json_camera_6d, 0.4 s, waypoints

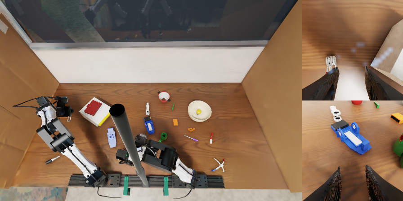R -47 260 999, 30 -42 85, 95 24 -22, 38. L -574 74 1053, 9 2 100, 100 -3 -9, 37. Camera 1017, -1 -55 -83
{"right": {"position": [-0.047, 0.260, 0.999], "rotation": [0.111, -0.874, -0.474, 0.947, 0.238, -0.218], "gripper": 0.038}, "left": {"position": [-0.574, 0.074, 1.053], "rotation": [-0.030, -0.999, 0.021, 0.995, -0.032, -0.090], "gripper": 0.037}}

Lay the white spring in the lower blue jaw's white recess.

{"right": {"position": [-0.043, 0.256, 0.997], "rotation": [0.099, -0.861, -0.498, 0.943, 0.242, -0.230], "gripper": 0.038}, "left": {"position": [-0.617, 0.106, 1.084], "rotation": [-0.102, -0.992, 0.075, 0.995, -0.101, 0.023], "gripper": 0.038}}
